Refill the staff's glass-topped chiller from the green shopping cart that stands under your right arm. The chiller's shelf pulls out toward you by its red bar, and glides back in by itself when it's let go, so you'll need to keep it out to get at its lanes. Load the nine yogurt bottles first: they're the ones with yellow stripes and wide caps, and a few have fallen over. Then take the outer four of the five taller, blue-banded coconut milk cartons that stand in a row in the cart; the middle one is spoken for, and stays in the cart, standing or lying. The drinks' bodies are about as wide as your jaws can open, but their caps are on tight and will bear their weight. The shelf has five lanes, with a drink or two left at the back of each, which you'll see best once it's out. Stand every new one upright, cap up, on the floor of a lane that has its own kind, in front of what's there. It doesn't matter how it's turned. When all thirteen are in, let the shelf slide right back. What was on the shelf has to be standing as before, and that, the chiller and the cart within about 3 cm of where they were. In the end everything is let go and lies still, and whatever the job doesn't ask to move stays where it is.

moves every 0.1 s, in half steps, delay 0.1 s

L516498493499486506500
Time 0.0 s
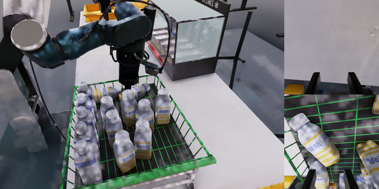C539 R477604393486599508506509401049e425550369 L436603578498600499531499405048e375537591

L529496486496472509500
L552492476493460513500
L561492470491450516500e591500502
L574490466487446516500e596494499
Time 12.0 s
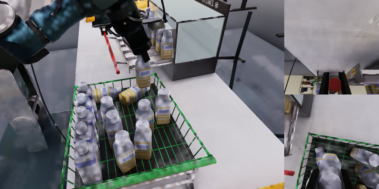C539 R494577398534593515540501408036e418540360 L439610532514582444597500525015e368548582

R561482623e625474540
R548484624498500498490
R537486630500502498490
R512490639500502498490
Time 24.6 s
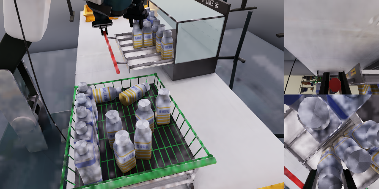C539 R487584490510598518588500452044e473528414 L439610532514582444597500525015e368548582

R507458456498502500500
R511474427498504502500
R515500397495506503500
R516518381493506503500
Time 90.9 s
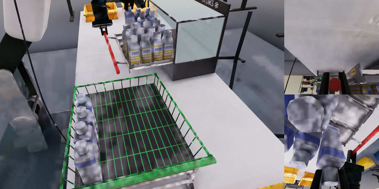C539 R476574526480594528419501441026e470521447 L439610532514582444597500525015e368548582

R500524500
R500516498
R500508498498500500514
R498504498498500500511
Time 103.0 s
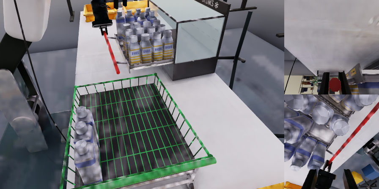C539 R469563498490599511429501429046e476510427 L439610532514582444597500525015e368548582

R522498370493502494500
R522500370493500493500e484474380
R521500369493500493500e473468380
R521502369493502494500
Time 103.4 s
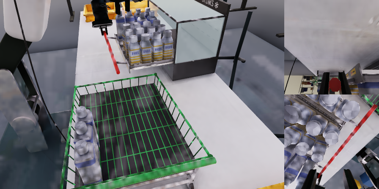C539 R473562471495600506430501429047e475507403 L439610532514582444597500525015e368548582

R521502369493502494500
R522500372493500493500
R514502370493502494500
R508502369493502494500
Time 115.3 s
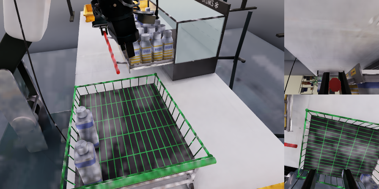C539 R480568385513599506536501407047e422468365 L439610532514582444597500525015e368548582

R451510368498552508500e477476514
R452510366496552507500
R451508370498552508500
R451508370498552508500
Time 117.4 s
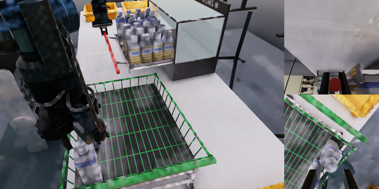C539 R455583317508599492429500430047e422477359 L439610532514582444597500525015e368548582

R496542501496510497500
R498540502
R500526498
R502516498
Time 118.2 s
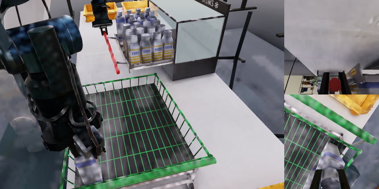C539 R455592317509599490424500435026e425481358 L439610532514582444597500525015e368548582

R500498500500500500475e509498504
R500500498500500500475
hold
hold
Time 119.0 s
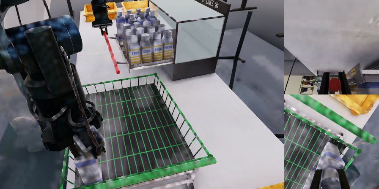C539 R455592317509599490424500435026e426480359 L439610532514582444597500525015e368548582

R504442499496496497490
R507404497495494497490
R506382499495492495490
R511372506495486493490
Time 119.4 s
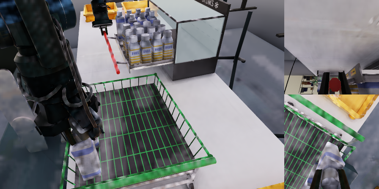C539 R456578317511599488427500432026e421471362 L439610532514582444597500525015e368548582

R515378517496482491490
R532404555500466488490
R544426586505452487490
R550456614511442488490
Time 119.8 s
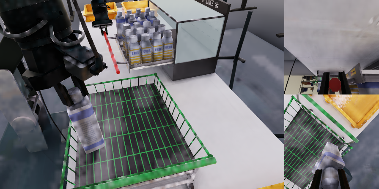C539 R460556325520598490442504419026e411459370 L439610532514582444597500525015e368548582

R553470619511438488490
R554478627514436491490
R554478627514436491490
R552480627516438493490
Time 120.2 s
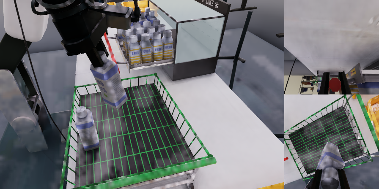C539 R470550349527596509484514402026e405458371 L439610532514582444597500525015e368548582

R549482628515440495490
R549482628513446497490
R545484632513450497490
R540486633513454498490e542532476
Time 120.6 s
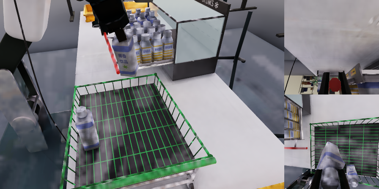C539 R480546375522593529524524406026e408462367 L439610532514582444597500525015e368548582

R536486632513458498490e552536476
R538486634511462498490
R534488633508466500490
R523490637508464500490
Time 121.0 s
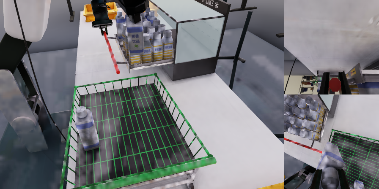C539 R488544401512591540549530418026e420470363 L439610532514582444597500525015e368548582

R517490638507460497490
R500492639501456494490
R488490638500454492490
R474490640498450489490
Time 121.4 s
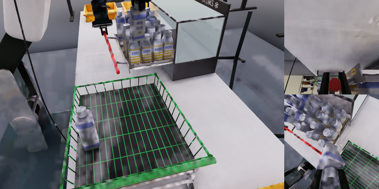C539 R490543428502590543570530435026e438485363 L439610532514582444597500525015e368548582

R466490638497446487490
R460492637497446485490
R458494634497446485490
R457494632497446485490e590544618
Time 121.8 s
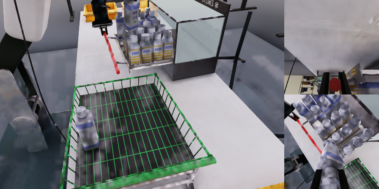C539 R484542455495592539591520464026e459501375 L439610532514582444597500525015e368548582

R457494632497448485490e578534628
R456496634499448484490
R457496632501448484490
R459500620501450486490
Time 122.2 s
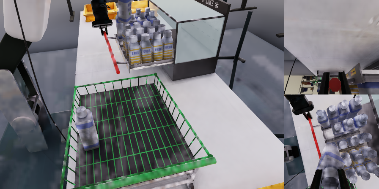C539 R475542482492593535600509500026e474507400 L439610532514582444597500525015e368548582

R463504611501452486490
R474538576494454489490
R482568547487456491490
R489600524479454492490
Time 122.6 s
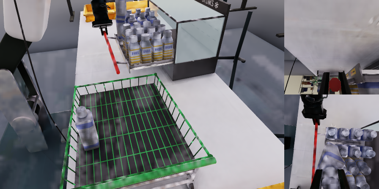C539 R470547501489595529594500534026e477508421 L439610532514582444597500525015e368548582

R489616514478450489490e493526556
R491600506482460490490e494520542
R495574505487472491490
R497536505493486496490
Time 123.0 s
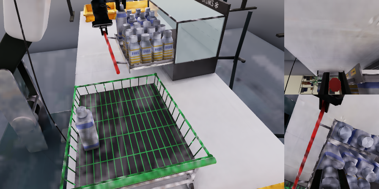C539 R468567504490599513579500561026e476513431 L439610532514582444597500525015e368548582

R496512501
hold
hold
hold
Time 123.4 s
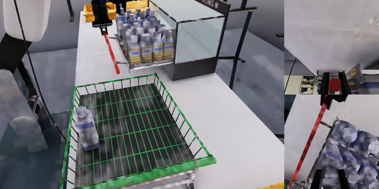C539 R468570504490599510577501564026e476515433 L439610532514582444597500525015e368548582

R500518500
R504536501
R502542500
R500534500
R500522500
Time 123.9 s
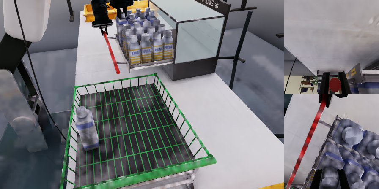C539 R469576504490599510577501564026e475517433 L439610532514582444597500525015e368548582

R500514500
R500506502502500498514
R500502500502500498510
R500500500500500500508
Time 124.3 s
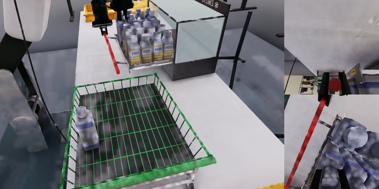C539 R469578504491599511577500564027e475519433 L439610532514582444597500525015e368548582

hold
hold
hold
hold
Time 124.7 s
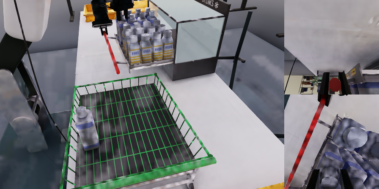C539 R469578504491599511577500564035e475518433 L439610532514582444597500525015e368548582

R501474496
R503448495
R510426480502500498507
R512420460500500498507
R514440452500502500511 L513500505
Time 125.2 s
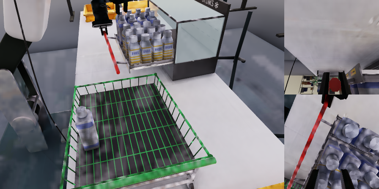C539 R469568501491599510576501565039e476514430 L439610532514582444597500525015e368548582

R512462453502502500508 L529500508
R508486471 L552500515
R504496491e500476488 L564500517
Re501474496 L572500519
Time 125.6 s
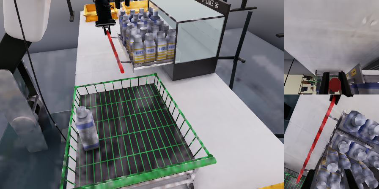C539 R471561494490599511577500564048e477509423 L445610533513582444597501525015e374549583

L572500519
L572500519
L572500517
L572500517
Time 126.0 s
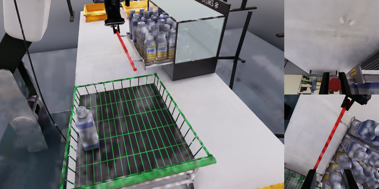C539 R471561493491599511577500564048e477507422 L458610537513582444597501524015e386552582

L570500516
Re500484500 L568500516
Re500482500 L570500516
L570500516
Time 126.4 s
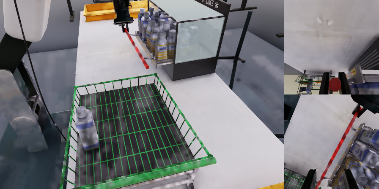C539 R471561494490599511577500564048e477506422 L471610540513582444597501524015e399553580

L570500516
L562500515
L555500511
L537500508
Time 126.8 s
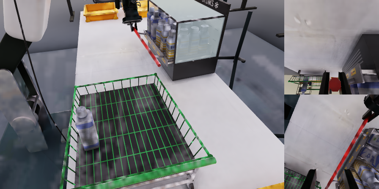C539 R471561493491599511577500564048e477505422 L484610543514582444597500525015e410552577

L527500506
L514502503500500500535
L506502499500500500535
L502502502500500500527
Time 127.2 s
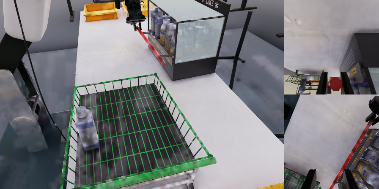C539 R471561493491599511577500564048e477505422 L488610544514582444597500524031e415551575

L501502504500500500507
L501502504
L501502504
L501502504
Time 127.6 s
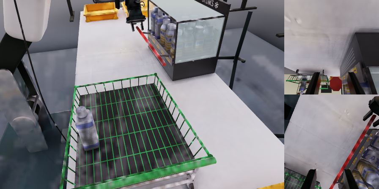C539 R471561493491599511577500564048e477505422 L488610544514581443597500524048e415551575

hold
hold
L498482508
L496462518
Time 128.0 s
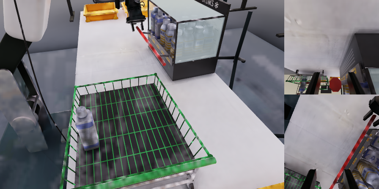C539 R471561493491599511577500564048e477505422 L488610544514581444597500524048e415550576

L485444532
L476438540
L476450538
L479464531
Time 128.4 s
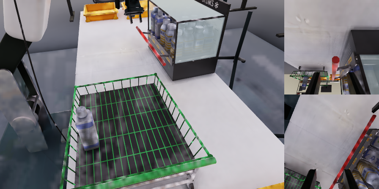C539 R471561493491599511577500564048e477505422 L486599550514581444597500524048e412547580

L487484516
L495496505
L496502499
L496502499
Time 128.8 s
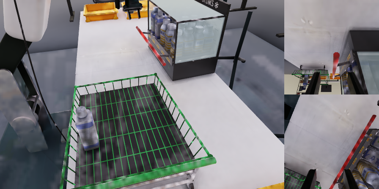C539 R471561493491599511577500564048e477505422 L484595553515581444597500525048e410545583

L496502499
hold
hold
hold
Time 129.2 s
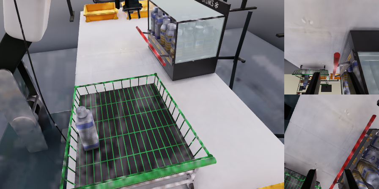C539 R471561493491599511577500564048e477505422 L484595553514581444597500524048e410545583

hold
hold
hold
hold
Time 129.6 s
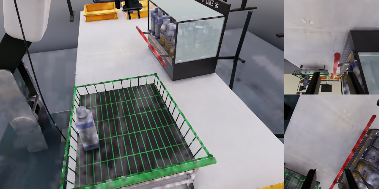C539 R471561493491599511577500564048e477505422 L484595553514581444597500524048e410545583

hold
hold
hold
hold
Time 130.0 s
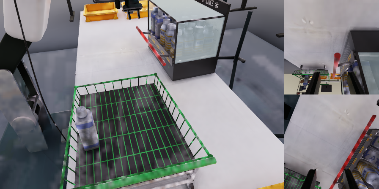C539 R471561493491599511577500564048e477505422 L484595553514581444597500524048e410545583

done
